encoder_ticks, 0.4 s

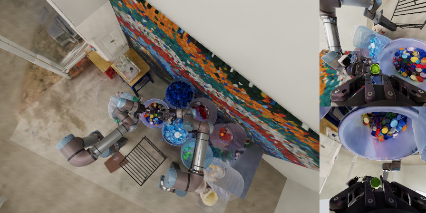R joints 101 -63 73 -58 -22 -145, 506 101 351, -42 87 -27, -85 -48 -20, 31. L joints 67 -89 111 -150 -133 -49, 510 123 366, 16 -80 -57, -12 56 -82, 29. Camera 476 56 1569, 8 4 -100, 43 -90 0
3199,1333,2874,1383,1799,397,31,2814,1039,3308,342,537,1491,29

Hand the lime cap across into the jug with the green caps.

3199,1332,2876,1379,1800,400,0,2814,1039,3308,343,537,1491,5
